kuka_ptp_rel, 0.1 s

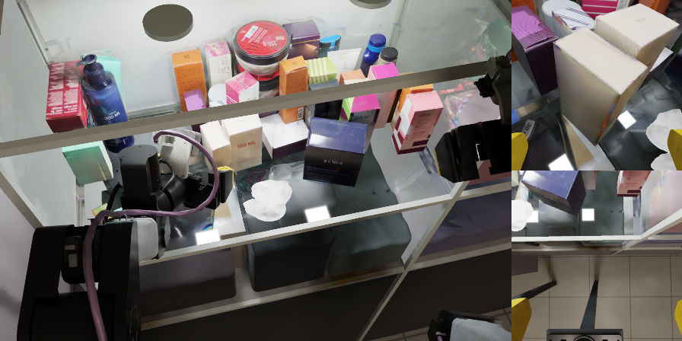R joints -21 63 91 -91 -10 -18, 194 -274 312, 48 -1 -88, -2 -100 0, 94. L joints -9 98 39 29 28 4, 409 86 93, 69 -58 -44, -57 -80 17, 93. Camera -101 97 820, 55 -12 -83, -22 -98 0

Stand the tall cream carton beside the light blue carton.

L: PTP_REL {A1 1.81, A2 1.64, A3 2.39, A4 -1.67, A5 3.74, A6 2.85}
L: GRIP(94.4)
